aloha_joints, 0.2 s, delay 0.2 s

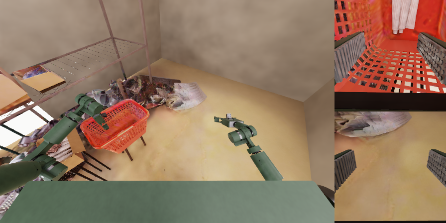R joints 113 -89 73 77 -9 -51 -158, 682 -419 602, 76 -1 -65, -1 -100 0, 85. L joints -118 -73 122 -88 -14 98 16, 605 480 614, 22 16 -96, -67 -69 -26, 68. Torso joints 16. Base. Camera 113 1 1320, 66 1 -75, 0 -100 -1
[-2.066, -1.280, 2.132, -1.542, -0.252, 1.704, 0.282, 0.80, 1.965, -1.552, 1.278, 1.347, -0.156, -0.894, -2.764, 1.00, 0.016, 0.000, 0.000, 0.000]

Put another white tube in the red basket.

[-2.068, -1.280, 2.136, -1.553, -0.246, 1.712, 0.279, 0.83, 1.965, -1.552, 1.278, 1.347, -0.156, -0.894, -2.764, 1.00, 0.016, 0.000, 0.000, 0.000]
